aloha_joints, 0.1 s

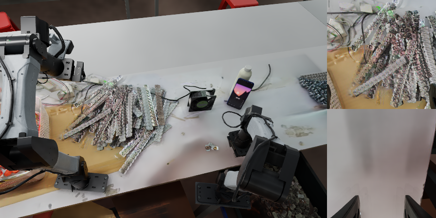R joints -18 74 38 -51 1 54, 181 -338 43, 3 -2 -100, -95 -31 -2, 45. L joints 12 77 99 -83 6 11, 280 321 323, 49 0 -87, 0 -100 0, 98. Camera -192 -39 842, 57 3 -82, 8 -100 3
[0.217, 1.351, 1.735, -1.451, 0.107, 0.189, 1.00, -0.309, 1.296, 0.659, -0.897, 0.009, 0.939, 0.46]

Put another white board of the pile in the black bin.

[0.217, 1.351, 1.735, -1.451, 0.107, 0.189, 1.00, -0.106, 1.325, 0.710, -0.942, 0.022, 1.239, 0.47]
